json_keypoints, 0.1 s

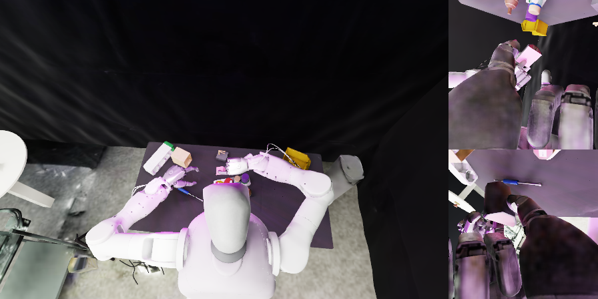R 423 40 216, 24 62 -74, 15 -78 -61, 19, tips -42 -81 196, -42 -109 197, -25 -78 97, -4 -80 91, 14 -84 82. L 392 190 201, 17 -76 -62, 90 -15 42, 56, tips -49 70 195, -48 138 196, -22 83 95, -3 85 90, 15 90 78. Camera -93 -1 1357, 50 3 -87, 4 -100 -1
{"right": {"points": [394.1, -34.9, 304.9, 419.8, 55.3, 227.6, 425.6, 24.8, 203.8], "thumb": [-42.1, -81.2, 196.5], "index": [-41.9, -109.5, 196.8], "middle": [-25.4, -78.4, 96.9], "ring": [-4.4, -80.0, 90.5], "little": [14.1, -84.4, 81.8]}, "left": {"points": [371.3, 281.0, 275.6, 425.6, 184.0, 216.6, 357.5, 195.1, 184.7], "thumb": [-48.7, 70.1, 195.5], "index": [-48.5, 138.2, 195.8], "middle": [-22.2, 83.3, 95.4], "ring": [-3.1, 84.9, 89.6], "little": [15.3, 90.0, 78.1]}}

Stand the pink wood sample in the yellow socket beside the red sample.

{"right": {"points": [394.1, -35.1, 304.9, 421.1, 48.1, 222.0, 424.2, 31.9, 209.3], "index": [-41.9, -109.4, 196.8], "ring": [-4.4, -79.9, 90.6], "little": [14.0, -84.6, 81.7]}, "left": {"points": [388.9, 289.4, 258.8, 445.7, 190.5, 204.2, 369.2, 190.5, 182.5], "thumb": [-48.6, 70.6, 195.5], "index": [-48.2, 137.5, 195.8]}}
